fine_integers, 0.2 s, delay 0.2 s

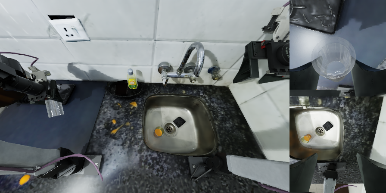R 274 -355 297, 43 0 -90, 0 -100 0, 87. L 283 492 94, 26 4 -96, 26 -96 3, 59. Camera 53 2 543, 51 1 -86, 1 -100 0
27394,-35547,29670,30601,-43,6955,8700,28272,49182,9418,-30783,-4171,-4240,5929

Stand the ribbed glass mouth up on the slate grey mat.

27403,-35538,29694,30599,-44,6974,8700,24663,48220,7612,-31385,-1723,347,1867
